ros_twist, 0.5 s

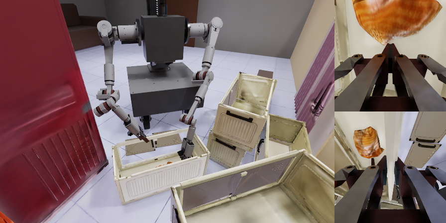R 508 -223 227, -5 46 -88, -100 -8 2, 11. L 601 -19 25, 18 -23 -96, -98 -11 -16, 0. Camera 1217 -275 906, -80 20 -56, 25 97 0

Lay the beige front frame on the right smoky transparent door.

right_twist: {linear: {x: -0.006, y: 0.001, z: 0.040}, angular: {x: 0.00, y: 0.00, z: 0.00}}
right_gripper: {position: 0.000}
left_twist: {linear: {x: 0.003, y: -0.002, z: 0.002}, angular: {x: -0.02, y: -0.02, z: -0.01}}
left_gripper: {position: 0.000}
